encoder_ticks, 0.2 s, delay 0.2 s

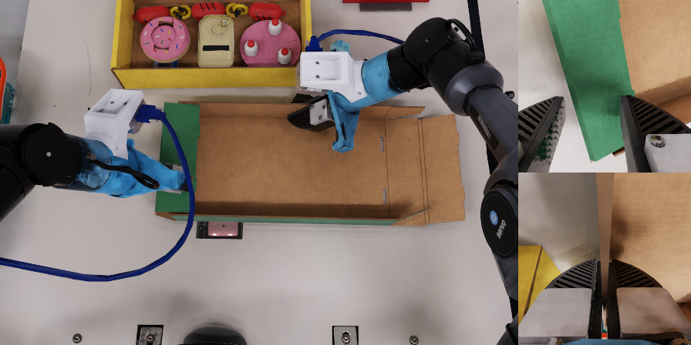R joints 6 123 -84 46 59 -108, 407 -85 167, 2 62 -78, -100 2 0, 2. L joints -21 91 -55 -23 46 7, 287 111 206, 15 -35 -92, -23 -92 32, 48. Camera 122 -29 834, 27 1 -96, 0 -100 -1
2121,3445,1094,2572,2721,823,2,1814,3082,1421,1782,2568,2123,48

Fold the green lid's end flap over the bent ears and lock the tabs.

2121,3445,1094,2572,2721,823,0,1826,3114,1406,1725,2601,2143,35
